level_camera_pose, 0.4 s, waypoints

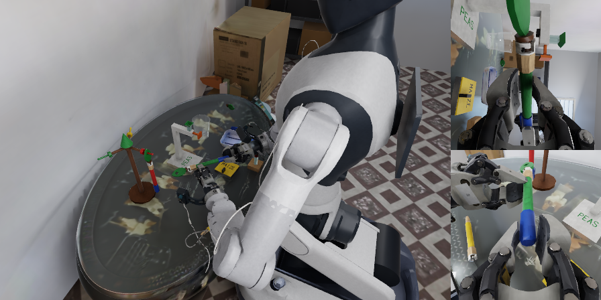R -2 787 778, -93 20 -29, -30 0 95, 19. L -98 797 740, -40 1 92, -9 -100 -3, 14. Camera 958, 0 69 72, 100 0 0
R499697445407520471470500595019 L476699435460501592491400497014

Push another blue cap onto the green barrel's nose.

R501696445407520471470500595000 L477698436462500593491400496000
